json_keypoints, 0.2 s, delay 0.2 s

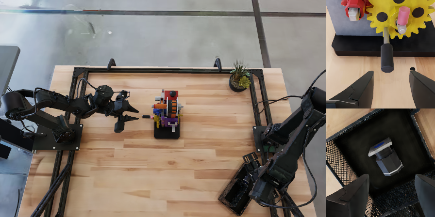R -180 -341 81, 3 -2 -100, -93 -37 -2, 39. L 94 144 72, -1 -87 -50, -100 1 0, 29. Camera -300 14 1030, 41 1 -91, 1 -100 0
{"right": {"points": [-183.2, -338.4, 200.5, -152.5, -329.9, 81.1, -207.2, -351.4, 80.0]}, "left": {"points": [94.7, 247.6, 132.6, 69.3, 143.9, 72.6, 118.4, 143.5, 72.4]}}

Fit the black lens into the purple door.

{"right": {"points": [-183.8, -337.8, 192.3, -152.5, -326.5, 73.1, -205.6, -355.3, 71.7]}, "left": {"points": [94.8, 247.6, 132.4, 69.2, 143.8, 72.5, 119.0, 143.5, 72.4]}}
